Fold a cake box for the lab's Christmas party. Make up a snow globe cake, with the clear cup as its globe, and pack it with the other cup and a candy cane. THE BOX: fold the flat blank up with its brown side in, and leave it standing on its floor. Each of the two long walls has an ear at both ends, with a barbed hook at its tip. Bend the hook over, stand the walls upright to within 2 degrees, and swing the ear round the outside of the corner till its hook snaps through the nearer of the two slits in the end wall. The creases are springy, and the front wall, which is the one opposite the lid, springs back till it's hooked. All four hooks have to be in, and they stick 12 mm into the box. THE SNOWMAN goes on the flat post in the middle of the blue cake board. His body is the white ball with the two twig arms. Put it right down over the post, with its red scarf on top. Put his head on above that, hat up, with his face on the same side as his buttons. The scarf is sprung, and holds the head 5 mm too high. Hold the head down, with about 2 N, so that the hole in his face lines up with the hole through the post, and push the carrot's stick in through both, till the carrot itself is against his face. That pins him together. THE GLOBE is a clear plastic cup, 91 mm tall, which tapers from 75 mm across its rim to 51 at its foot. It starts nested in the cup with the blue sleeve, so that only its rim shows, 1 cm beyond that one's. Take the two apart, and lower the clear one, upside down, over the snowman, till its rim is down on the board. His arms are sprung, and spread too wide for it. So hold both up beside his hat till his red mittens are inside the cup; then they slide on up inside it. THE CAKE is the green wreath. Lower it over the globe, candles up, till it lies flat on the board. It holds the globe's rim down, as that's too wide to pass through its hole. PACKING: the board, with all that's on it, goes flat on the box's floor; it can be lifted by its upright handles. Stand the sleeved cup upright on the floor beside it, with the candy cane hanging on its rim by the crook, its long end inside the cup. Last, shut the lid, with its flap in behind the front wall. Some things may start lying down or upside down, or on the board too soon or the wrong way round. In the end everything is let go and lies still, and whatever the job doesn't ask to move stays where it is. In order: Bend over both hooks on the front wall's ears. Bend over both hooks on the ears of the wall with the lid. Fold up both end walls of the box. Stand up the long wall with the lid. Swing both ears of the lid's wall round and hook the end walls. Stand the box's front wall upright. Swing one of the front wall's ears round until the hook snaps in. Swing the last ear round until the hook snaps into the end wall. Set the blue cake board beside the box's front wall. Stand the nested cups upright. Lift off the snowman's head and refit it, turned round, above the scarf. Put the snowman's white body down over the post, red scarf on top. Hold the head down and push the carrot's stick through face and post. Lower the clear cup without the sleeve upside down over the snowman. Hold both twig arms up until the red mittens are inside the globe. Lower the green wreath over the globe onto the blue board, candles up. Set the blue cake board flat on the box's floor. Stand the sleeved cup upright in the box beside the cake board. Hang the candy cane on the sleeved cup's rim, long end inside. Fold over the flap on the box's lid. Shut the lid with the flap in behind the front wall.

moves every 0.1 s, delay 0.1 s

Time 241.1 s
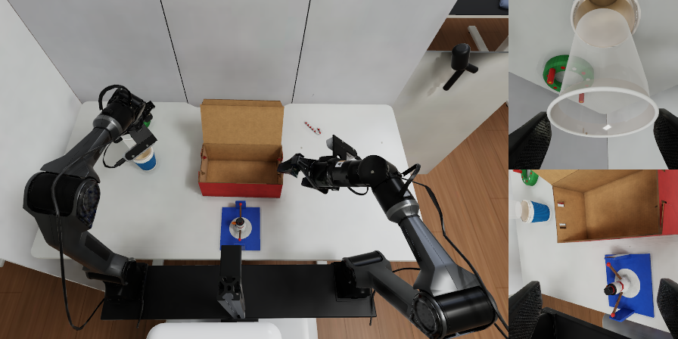C561 R524662343428561533562578490085 L414678384464586536430501428075

R449456532495505532500 L536467501532501480500
R468475522497504519500 L554457503542502469500
R484489513499503509500 L566455505544503462500
R494498506500501503500 L570456499539506457500
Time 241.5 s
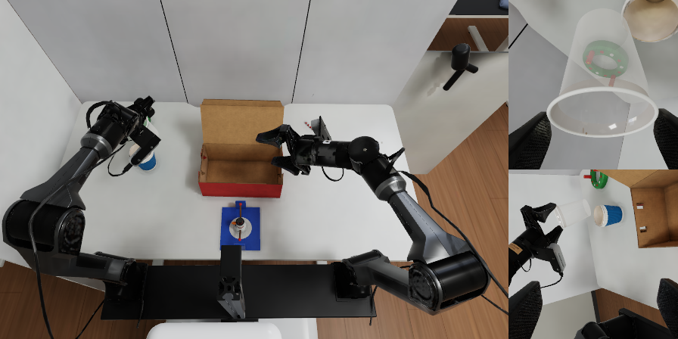C561 R512651351416542534539591484085 L426666384485573566435543437075

R497500503 L572455493535508454500
R497501503 L572457483529511451500
R497501502 L571458475524513450500
R497501502 L562466471518514452500
